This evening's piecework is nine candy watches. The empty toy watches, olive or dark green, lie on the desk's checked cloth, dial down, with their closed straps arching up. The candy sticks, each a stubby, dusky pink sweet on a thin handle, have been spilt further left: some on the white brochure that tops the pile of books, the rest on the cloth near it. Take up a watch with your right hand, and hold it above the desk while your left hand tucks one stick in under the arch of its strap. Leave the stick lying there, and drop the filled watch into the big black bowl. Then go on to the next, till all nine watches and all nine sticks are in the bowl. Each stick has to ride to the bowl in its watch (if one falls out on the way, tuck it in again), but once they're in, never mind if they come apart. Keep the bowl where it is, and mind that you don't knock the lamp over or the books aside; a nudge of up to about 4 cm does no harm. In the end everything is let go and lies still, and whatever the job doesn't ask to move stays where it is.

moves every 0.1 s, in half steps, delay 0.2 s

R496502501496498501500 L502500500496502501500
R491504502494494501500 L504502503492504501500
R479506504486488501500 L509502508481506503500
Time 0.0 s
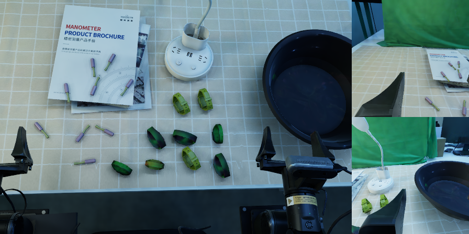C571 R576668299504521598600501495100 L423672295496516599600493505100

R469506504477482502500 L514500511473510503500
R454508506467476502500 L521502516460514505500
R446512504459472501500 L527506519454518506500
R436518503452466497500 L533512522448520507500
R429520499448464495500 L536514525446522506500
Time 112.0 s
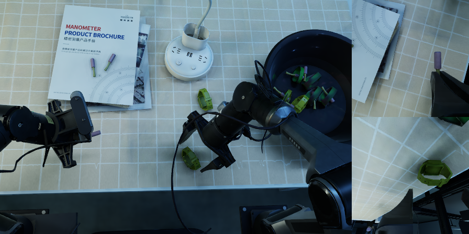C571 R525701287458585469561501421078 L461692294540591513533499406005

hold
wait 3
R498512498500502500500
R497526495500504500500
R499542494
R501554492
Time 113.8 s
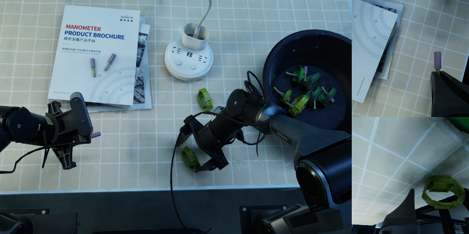C571 R524711287457586471560503420073 L461692294540591513533499405005

R503502496498500500479
R502500498500500500479
R500500498500500500489
R500500498500500500491
R500500498500500500492
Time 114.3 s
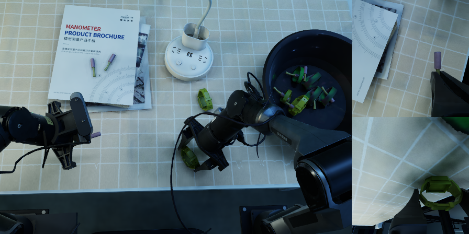C571 R524711287458585470560502420061 L461692294540591513533499405005

R500500498500500500492
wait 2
R500482498
R500462498
R459440511502502498490
R420428526505504497490
R377428540507512497490
R355432547504520499490
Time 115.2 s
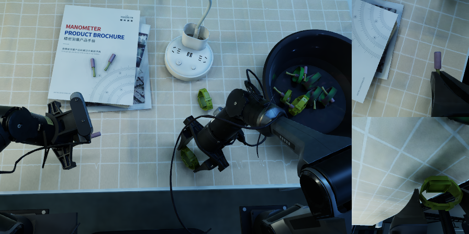C571 R520705287459586470560500420061 L461692294540591513533499405005

R347440547502528500490
R345446545498534502490
R363452540497534504490
R377456538497534504490
R411466530499526504490
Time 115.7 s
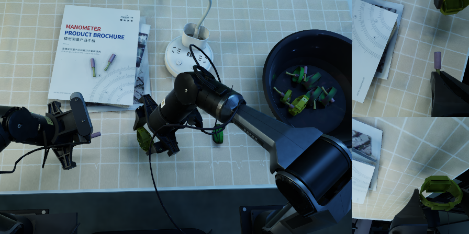C571 R493695295456587478547501412061 L461692294540591513533499405005

R436474527499520504490
R464482518501510504490
R479488512501504504490
R486488510
R488488510
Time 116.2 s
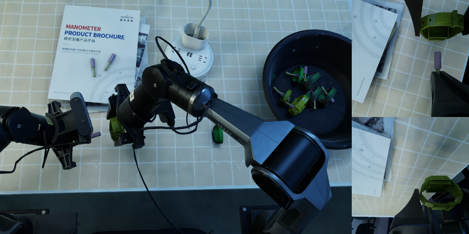C571 R479691299453587482534499406061 L461692294540591513533499405005

R488488510
R490488510
R493490507
R495494503
R496498501
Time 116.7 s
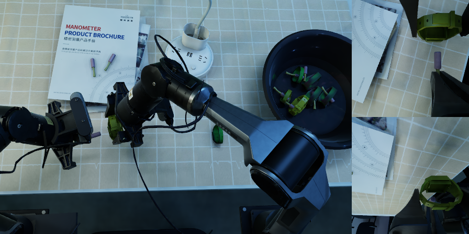C571 R478690300452586483534500406061 L461692294540591513533499405005

hold
hold
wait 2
L507490505500498500496
L516480511500494502496
L535480519500494500496
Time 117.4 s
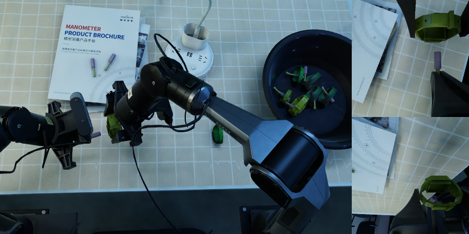C571 R477690300452586484534501406061 L461692294541591513532499405005

L550486527
L556498529
L555504531
L545504531
L536504527
